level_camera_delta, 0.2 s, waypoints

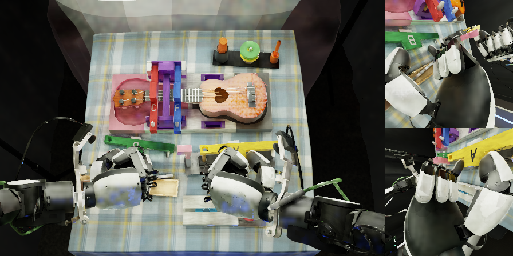R 63 768 219, -1 85 53, 100 1 -1, 33, tips 41 104 71, 45 49 83, 26 79 3, 39 82 -12, 57 74 -22. L -153 835 243, 10 79 61, 99 0 -15, 42, tips 22 -106 82, 23 -43 87, 19 -76 14, 35 -76 4, 52 -75 -7. Camera 869, -3 94 34, 100 3 0

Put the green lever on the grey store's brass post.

R498501498498499498467t500500500i500500500 L501509510501500500506t500501500i500499500
